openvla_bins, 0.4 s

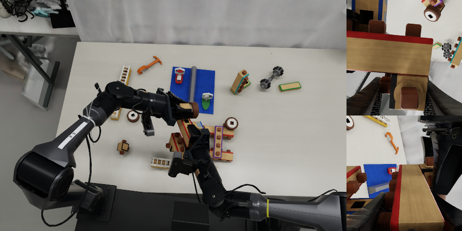R 49 56 718, -25 -65 71, 20 -76 -62, 43. L 39 -17 733, 89 16 42, -24 -61 75, 43. Camera 950, 2 -39 -92

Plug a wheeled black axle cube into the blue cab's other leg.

128 128 129 128 128 128 0 128 128 128 128 128 128 0
